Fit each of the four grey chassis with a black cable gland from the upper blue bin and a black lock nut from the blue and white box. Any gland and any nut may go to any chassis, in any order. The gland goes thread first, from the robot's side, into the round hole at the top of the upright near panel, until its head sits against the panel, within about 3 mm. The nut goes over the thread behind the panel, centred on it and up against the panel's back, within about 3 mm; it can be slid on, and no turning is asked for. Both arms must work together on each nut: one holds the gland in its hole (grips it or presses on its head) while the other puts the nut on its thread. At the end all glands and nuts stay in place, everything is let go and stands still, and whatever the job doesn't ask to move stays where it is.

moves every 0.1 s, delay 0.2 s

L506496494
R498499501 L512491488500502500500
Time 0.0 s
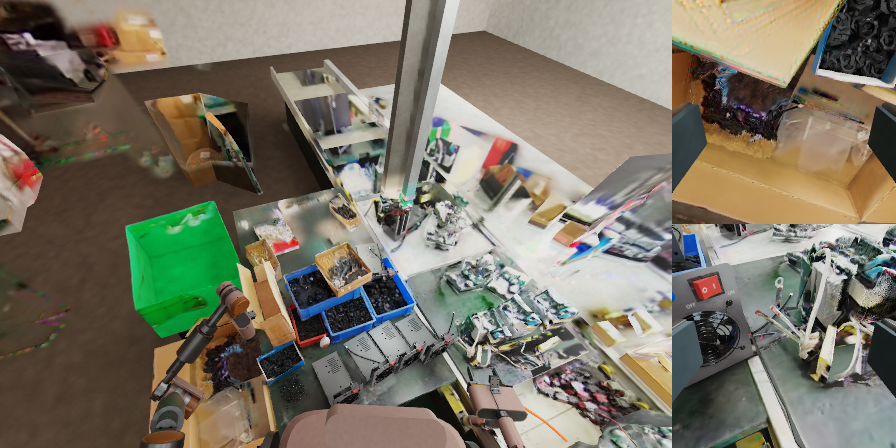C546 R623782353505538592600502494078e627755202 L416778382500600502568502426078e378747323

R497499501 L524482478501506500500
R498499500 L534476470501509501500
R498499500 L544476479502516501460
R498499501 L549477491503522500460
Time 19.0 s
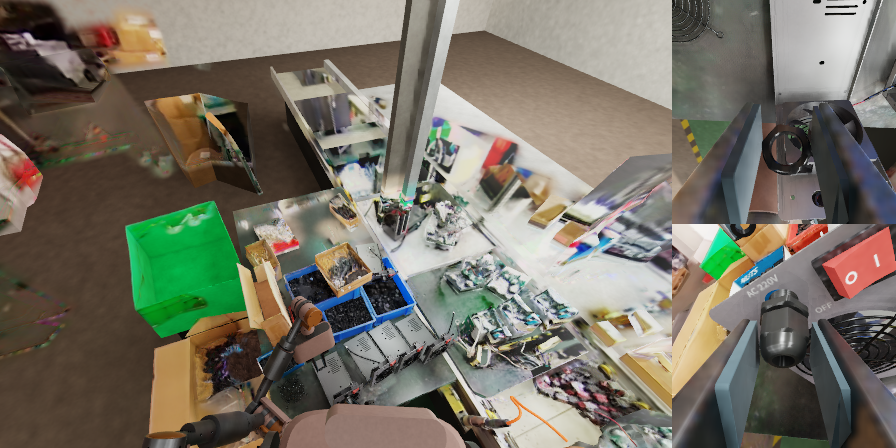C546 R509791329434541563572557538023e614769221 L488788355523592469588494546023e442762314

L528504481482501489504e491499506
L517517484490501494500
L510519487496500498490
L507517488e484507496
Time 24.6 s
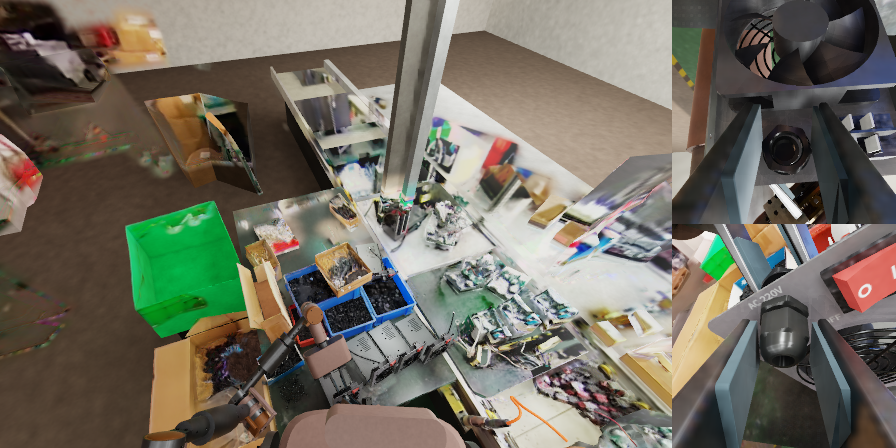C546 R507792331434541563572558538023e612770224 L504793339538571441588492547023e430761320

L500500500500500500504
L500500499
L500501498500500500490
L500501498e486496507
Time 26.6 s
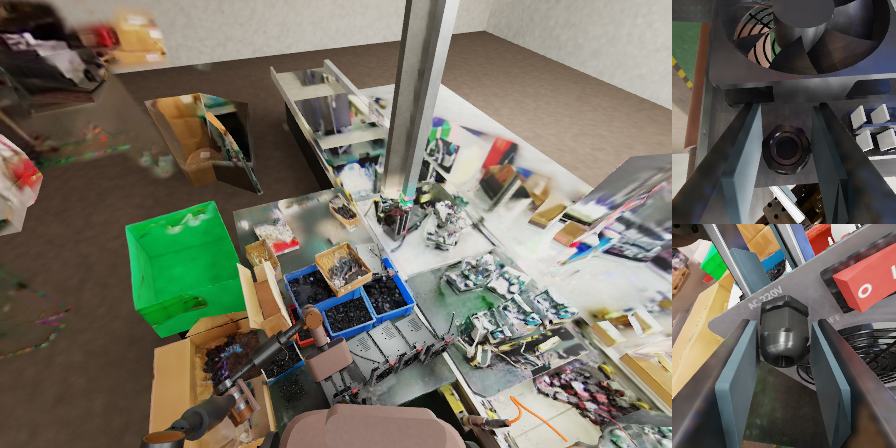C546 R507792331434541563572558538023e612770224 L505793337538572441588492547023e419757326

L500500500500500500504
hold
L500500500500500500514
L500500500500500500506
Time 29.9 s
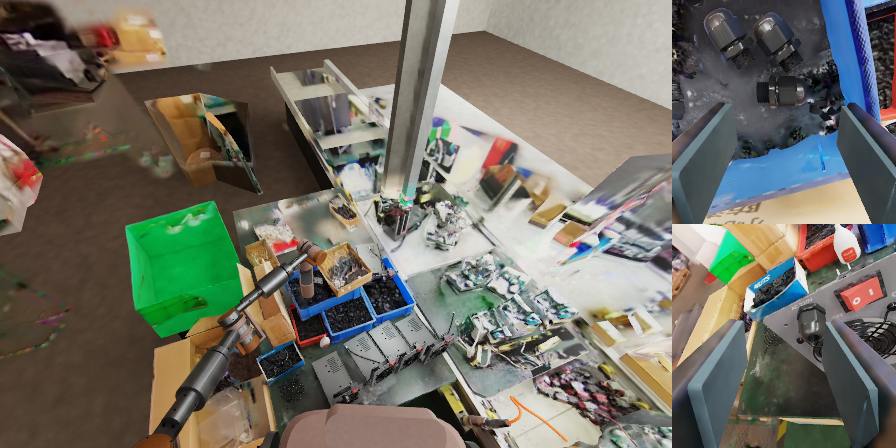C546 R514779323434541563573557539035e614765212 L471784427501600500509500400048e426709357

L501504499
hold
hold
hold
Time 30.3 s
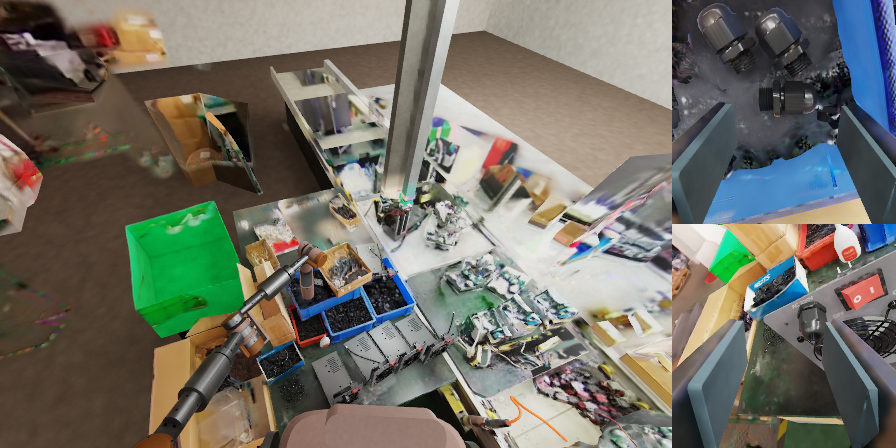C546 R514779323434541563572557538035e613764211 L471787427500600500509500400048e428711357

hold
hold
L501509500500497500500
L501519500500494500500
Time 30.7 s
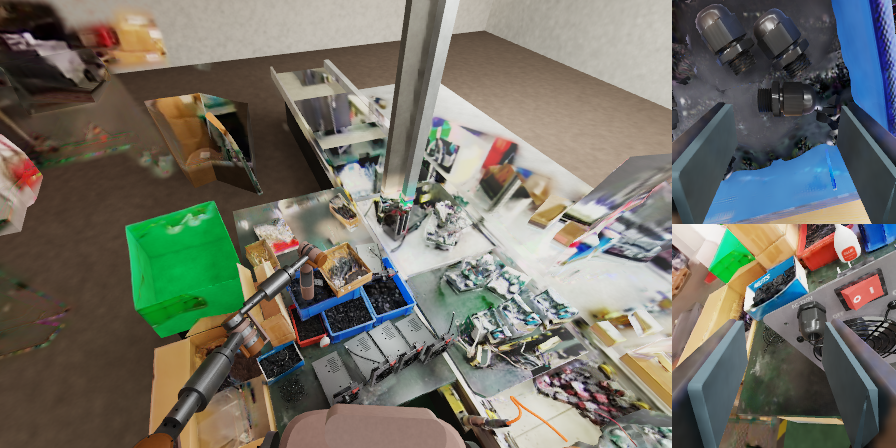C546 R514779323434541563573557538035e612764211 L471787427500600500509500400048e428711357

L501519500499497500500
L500515499
L501507499
L500502500
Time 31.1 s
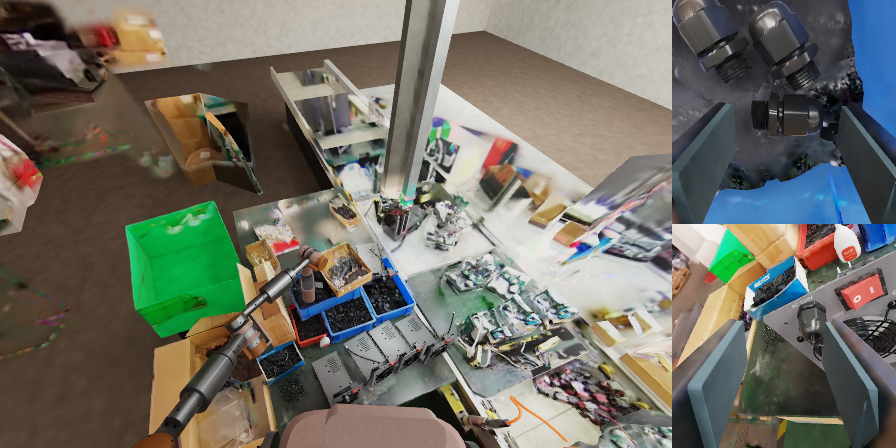C546 R514779323434541563573557538035e612764211 L471793427500600500513500401048e430713356

hold
hold
L501501500
L501503500
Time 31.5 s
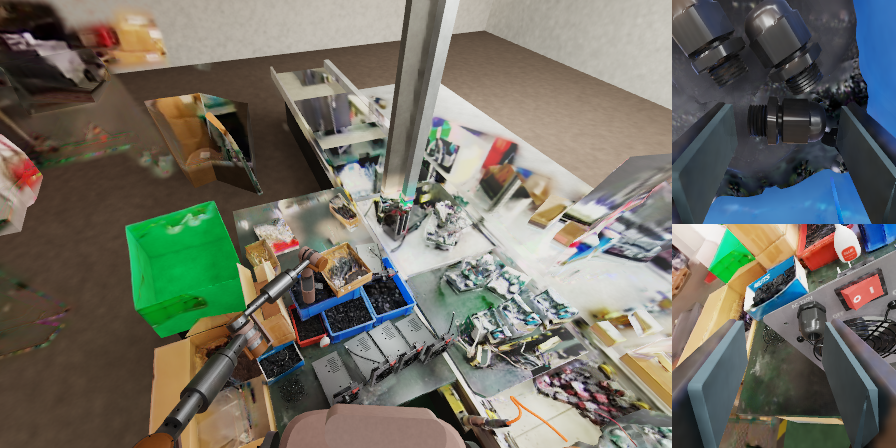C546 R514779323434541563573557538035e612764211 L471794427500600500513500401048e431713356

L500503500
L500502500
L500502500
L500503500
L500503500
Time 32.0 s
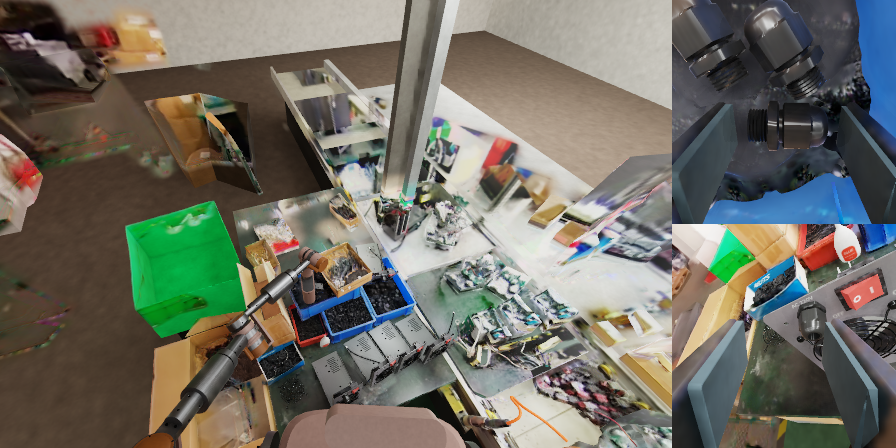C546 R514779323434541563573557538035e612764211 L471795427500600500513500401048e431713356

L500503500
hold
hold
hold
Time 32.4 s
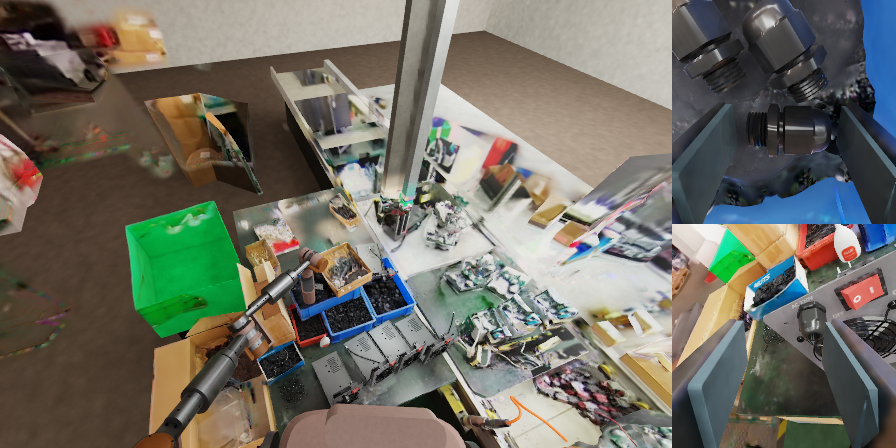C546 R514779323434541563573557538035e612764211 L471796427500600500513500401048e431713356

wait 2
L500500500500500500481
L500500500500500500481
L500500500500500500493
hold
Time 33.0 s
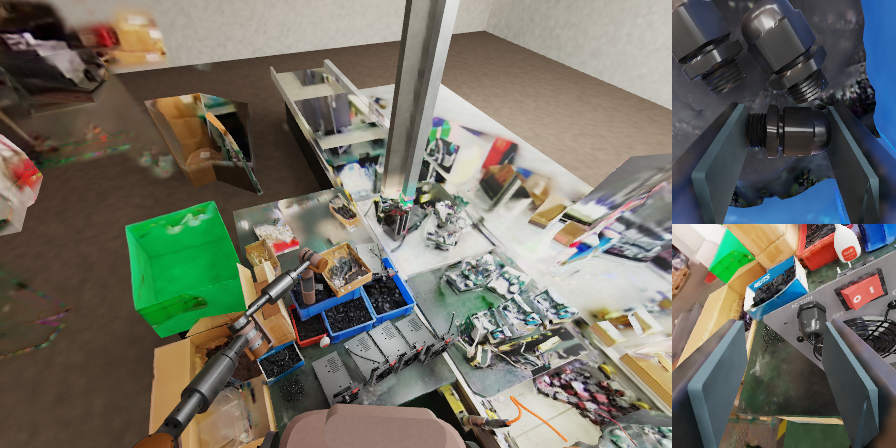C546 R514779323434541563573557538035e612764211 L471796427500600500513500401035e432713356

hold
hold
L501500500500500500506
hold
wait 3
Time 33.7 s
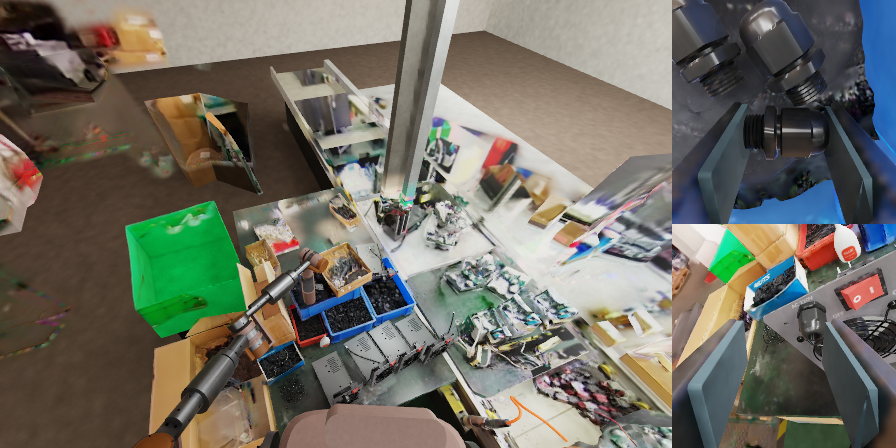C546 R514779323434541563573557538035e612764211 L471796427500600500513500401033e431713356

L499498499
L497497499
L493497499
L489498498
L487501498
L488503498
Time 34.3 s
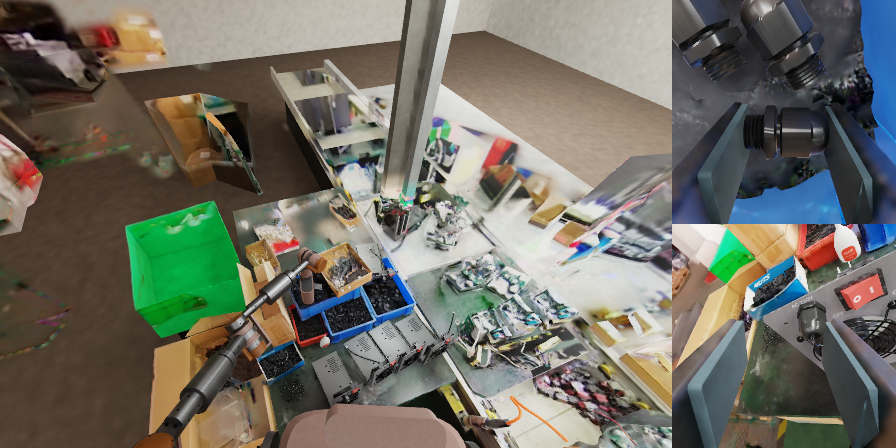C546 R514779323434541563573557538035e612764211 L469795427500600500513500401033e429714356

L493503499
L498502499
hold
hold
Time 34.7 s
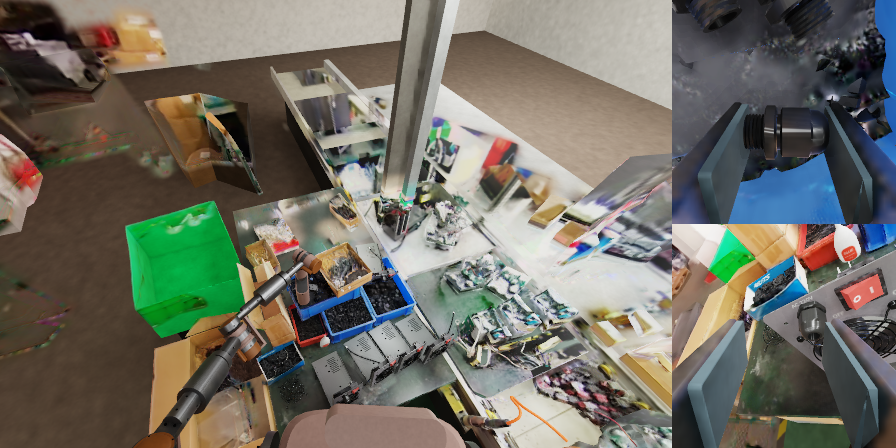C546 R514779323434541563573557538035e612764211 L466796427500600500513500401033e425716355

hold
hold
L500500500500499500515
L499500500500499500515
L500500500500500500505
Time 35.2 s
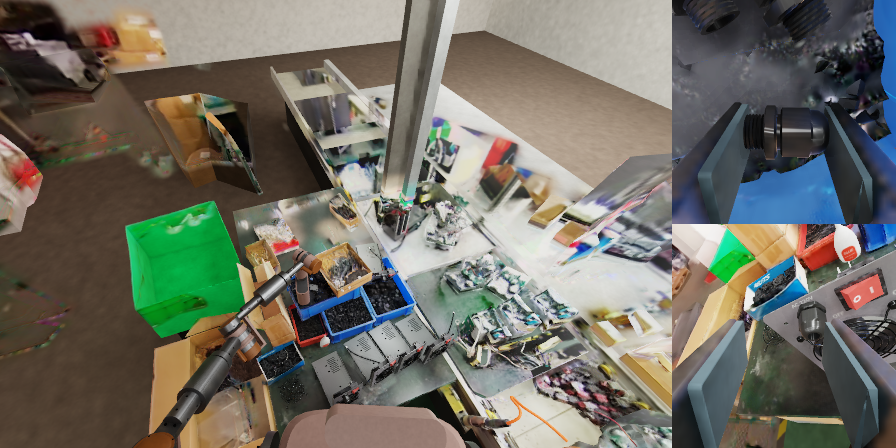C546 R514779323434541563573557538035e612764211 L466796426500600500513500401038e425716355

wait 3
L500497501
L501493501
L501481501500501500500
L500470500500502500500
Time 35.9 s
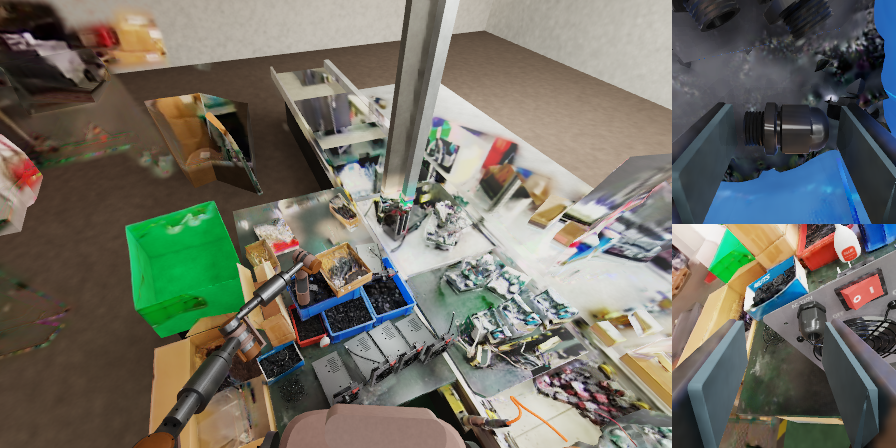C546 R514779323434541563573557538035e612764211 L466795426500600499514499401048e424715356

L500475502501514500486
L499485503501526500486
L499493503500533500495
L498497503500537500500
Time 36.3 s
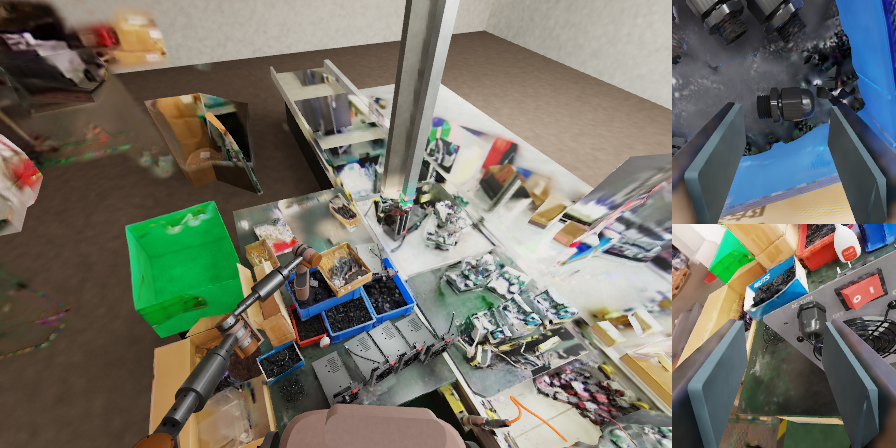C546 R514779323434541563573557538035e612764211 L466786427501600500498500400037e423713356

L499499503500538500500e503500500
L499500502500537500500e504501500
L500500502500537500500
L499500502500538500500
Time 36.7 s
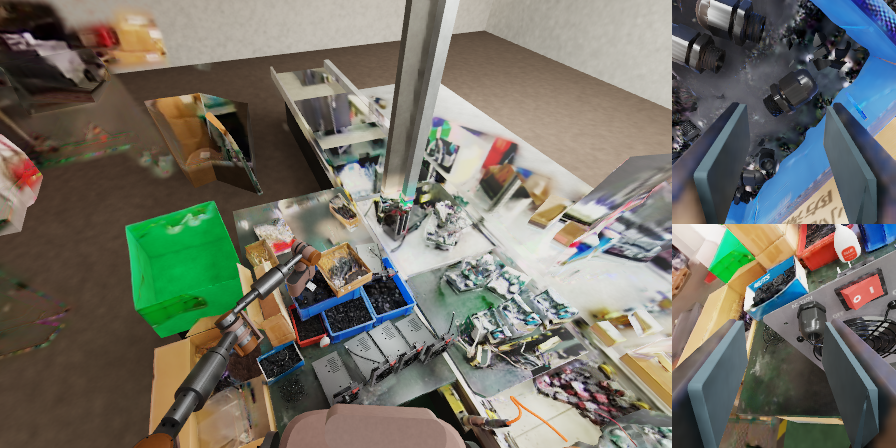C546 R514779323434541563573557538035e612764211 L466785428500600500445500417035e423711357

L499499503500537500500
L499499503500537500500
L499499502500530500500
L499499502500523500500e504503499
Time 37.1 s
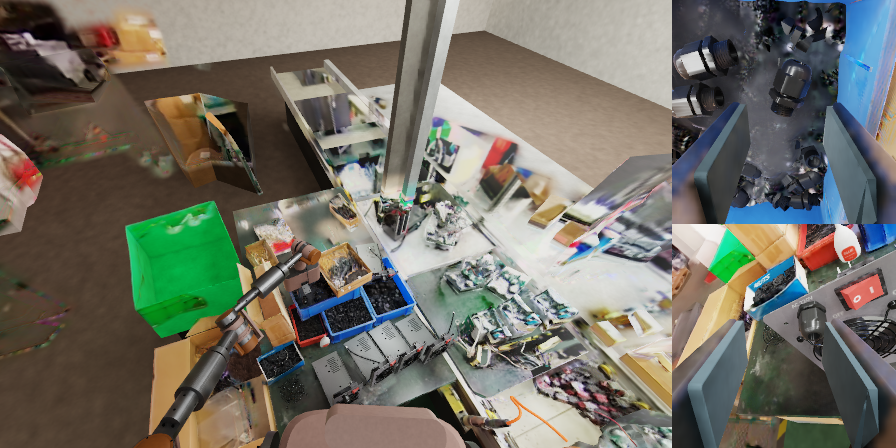C546 R514779323434541563573557538035e612764211 L466785428501600500408501460035e424710357

L500499501500512500500e504505498
hold
hold
hold
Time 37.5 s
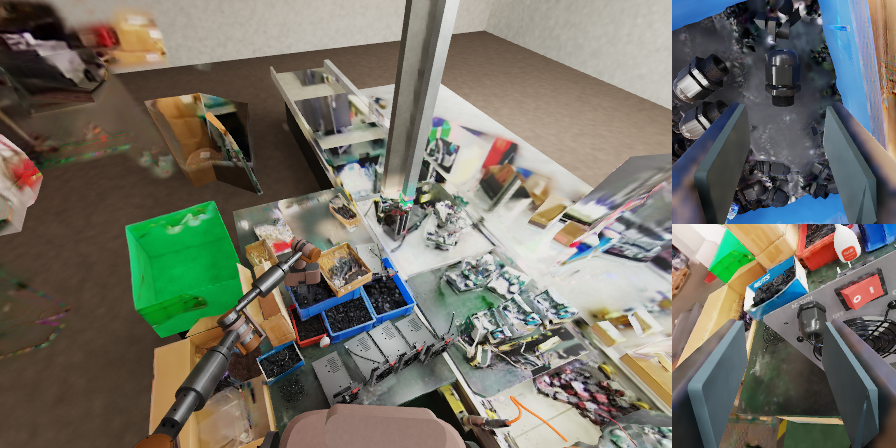C546 R514779323434541563573557538035e612764211 L465785429500600500401500487035e425709357

hold
L501507499
L502513497
L501516498
L499516499
L499514499
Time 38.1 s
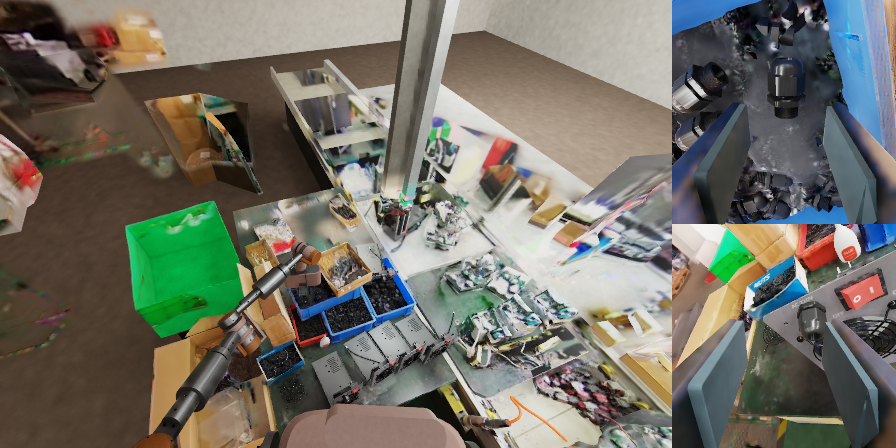C546 R514779323434541563573557538035e612764211 L466788429501600500401501486035e426711357

L499512500
L499510500
L499509500
L500508500
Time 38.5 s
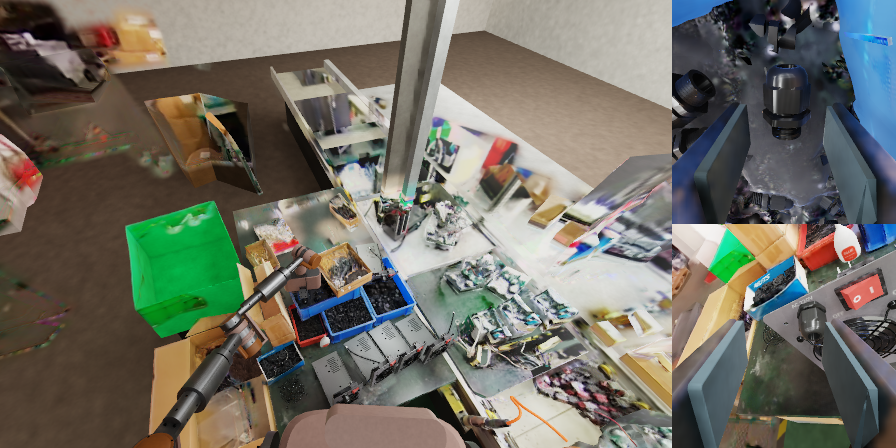C546 R514779323434541563573557538035e612764211 L466793429501600500401501486035e426713356

L500508500
L500505500
hold
hold
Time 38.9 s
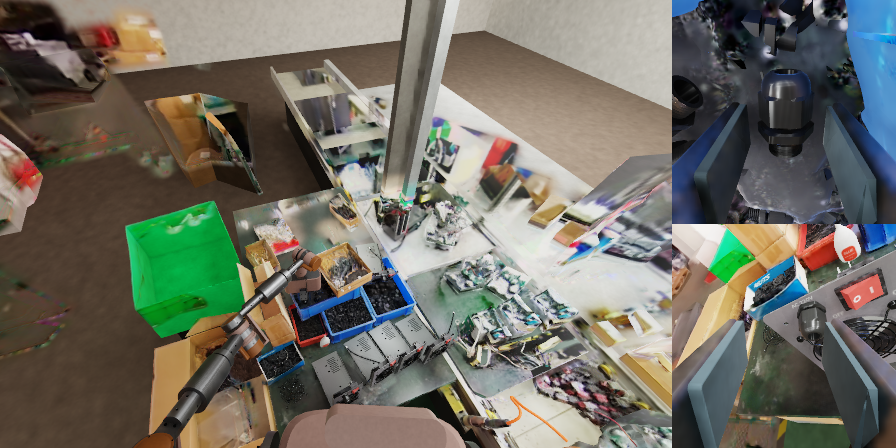C546 R514779323434541563573557538035e612764211 L466796429501600500401501486035e427713356

hold
L500500500500500500477
L500500500500500500477
L500500500500500500492
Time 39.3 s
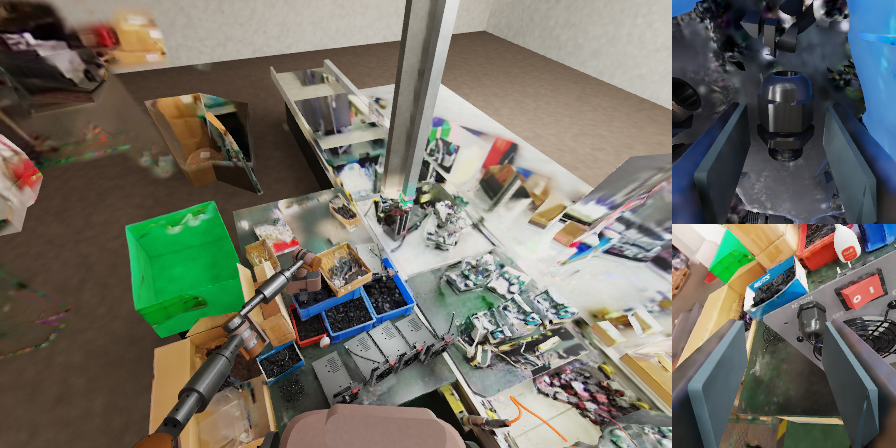C546 R514779323434541563573557538035e612764211 L466796429501600500401501486028e428714356

L500500500500500500493
L500500500500500500493
L500500500500500500493
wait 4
R500497506 L500492500
R500493512500499500500 L499485501
R501485525500498500500 L503473498501499498490
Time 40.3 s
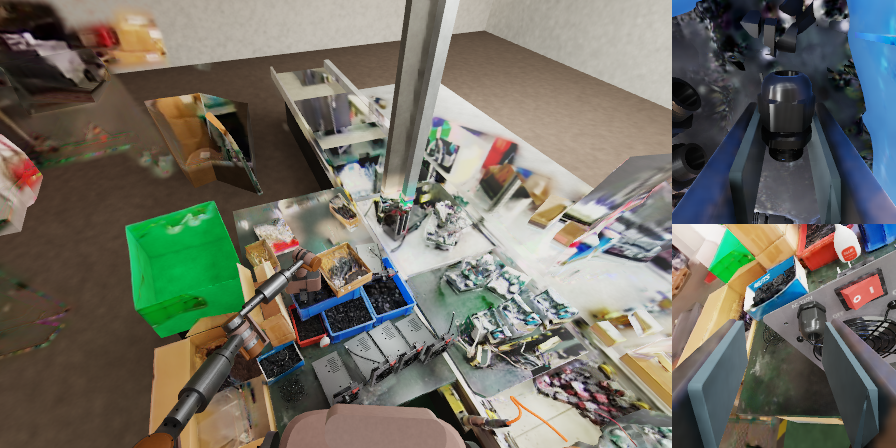C546 R514779323434541563573557538035e612765212 L466796428501600500401501486019e427714356

R501478536501497500500 L507464494501498495490
R502477545 L519462483502495487504
R502480547501498500500e482517552 L530463473503492481500
R502487550 L536466465504492477490
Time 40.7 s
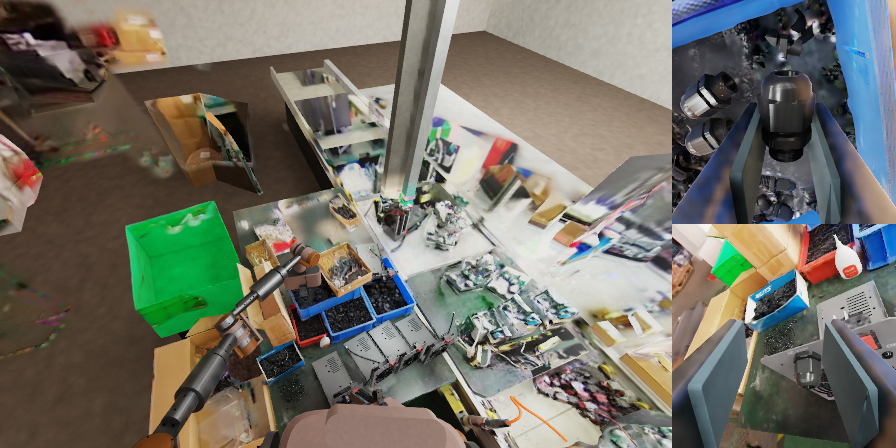C546 R514774333432542561571557540035e609770224 L468785426506600501402506483019e420715356

R502491552500499501500 L539466462504491475490
R502494553 L543473460507490474504
R502495553500498500500 L545479460509489474500
R502496551e505502559 L547488457512488475490
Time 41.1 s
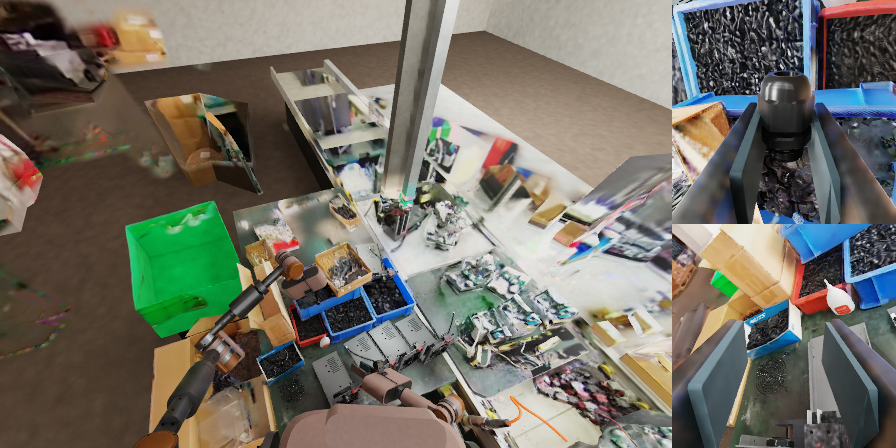C546 R516769353431541559570558542035e605776246 L483770412538592508413539470019e406731347

R502495549e507499555 L549493456513486476490e506569434
R502496536501499500500 L546499461513488479504e516562433
R501497524 L543503466512489483500
R500499512 L530506479508492490490
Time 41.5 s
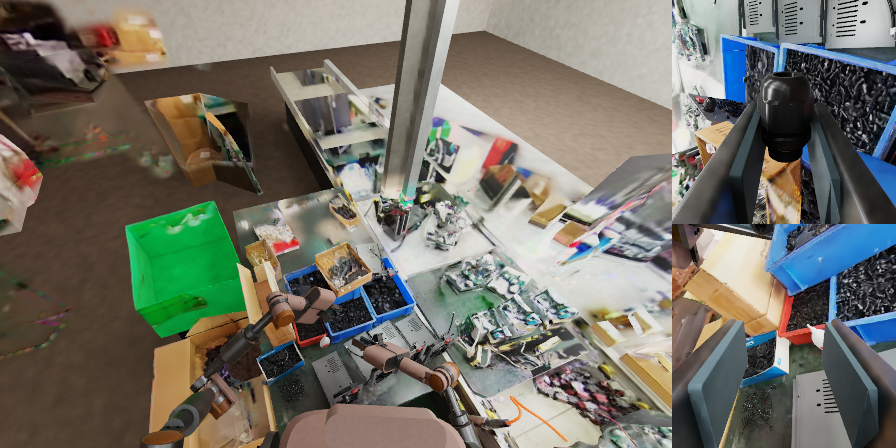C546 R517767373429541558569558543035e606777266 L502765396563571532439571465019e403754326

R500500504 L520506488505496495490
L508503496502498498504
Re505500504 L502501498
Re505500504 L500500500500500500490
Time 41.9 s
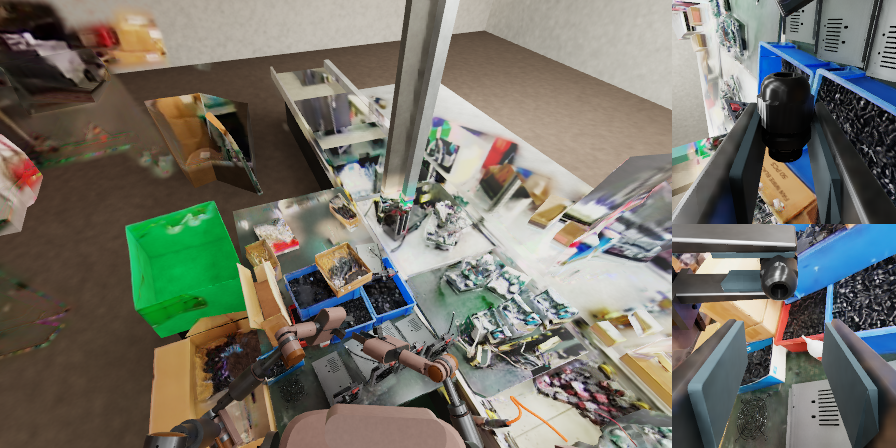C546 R517767377429541557569558544035e606776272 L512767389568558545452582468019e409767309

hold
L500500500500500500504
hold
R493499507501498500500 L500500500500500500490
